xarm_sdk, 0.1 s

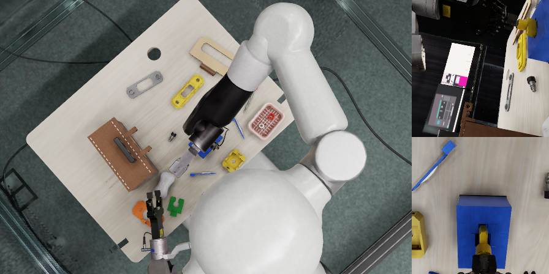R 236 -70 98, 1 1 -100, 100 10 1, 9. L 214 178 107, 81 -59 1, -13 -20 -97, 60. Camera 182 -22 1421, 5 -4 -100, -67 -74 0
right.set_servo_cartesian([236.4, -69.7, 97.9, 179.2, -0.8, 95.7])
right.set_gripper_position(110)
left.set_servo_cartesian([214.3, 177.5, 106.8, -89.4, -13.8, -126.3])
left.set_gripper_position(735)

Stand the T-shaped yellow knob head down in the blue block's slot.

right.set_servo_cartesian([236.4, -69.8, 93.8, 179.1, -0.7, 95.7])
right.set_gripper_position(0)
left.set_servo_cartesian([214.0, 177.4, 106.8, -89.5, -13.8, -126.3])
left.set_gripper_position(749)
